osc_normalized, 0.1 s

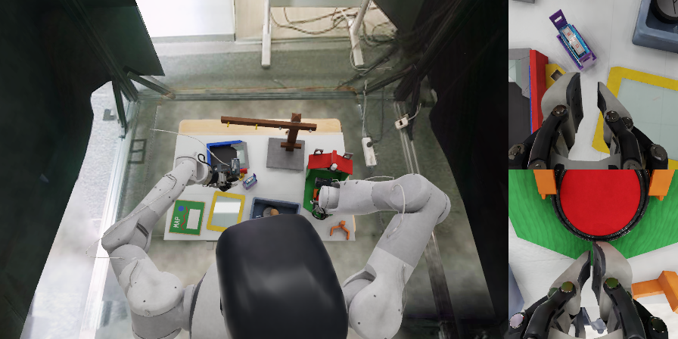R 349 -253 22, 9 0 -100, -15 -99 -1, 0. L 455 106 87, 6 -69 -72, -100 -8 0, 14. Camera 29 17 1239, 39 1 -92, 0 -100 -1

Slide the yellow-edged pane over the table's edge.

[-0.004, 0.001, -0.003, 0.000, 0.000, 0.000, 1.00, 0.001, 0.006, -0.011, 0.004, 0.001, -0.005, 0.78]
